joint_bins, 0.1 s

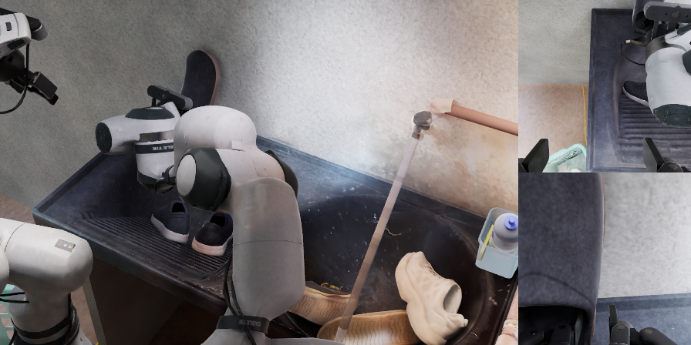R joints 31 57 33 -71 -107 113 112, 666 314 78, 91 -13 -39, -13 -99 2, 30. L joints 15 -55 25 -148 6 119 31, 308 480 312, 47 0 -88, 0 -100 0, 89. Camera -465 -487 1085, 66 37 -65, 49 -87 0

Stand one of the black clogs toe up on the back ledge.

128 128 128 128 128 128 129 84 128 128 128 128 128 128 128 255
